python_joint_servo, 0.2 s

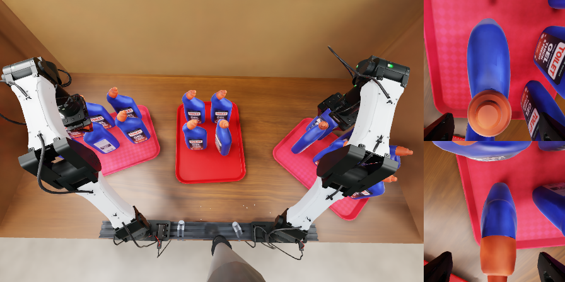R joints -24 118 128 -95 1 30, 362 -410 229, 8 -3 -100, -81 -58 -5, 66. L joints 31 121 128 -95 0 -86, 347 448 216, 4 2 -100, 88 48 5, 66. Camera 5 6 811, 42 -1 -91, 1 -100 1
right.servo_j([-0.421, 2.059, 2.234, -1.654, 0.016, 0.526])
right.gripper.move(0.066)
left.servo_j([0.540, 2.104, 2.233, -1.660, -0.008, -1.508])
left.gripper.move(0.066)

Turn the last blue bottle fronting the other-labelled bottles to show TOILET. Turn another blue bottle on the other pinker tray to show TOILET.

right.servo_j([-0.424, 2.087, 2.102, -1.578, 0.015, 0.523])
right.gripper.move(0.062)
left.servo_j([0.544, 2.091, 2.063, -1.553, -0.006, -1.515])
left.gripper.move(0.062)
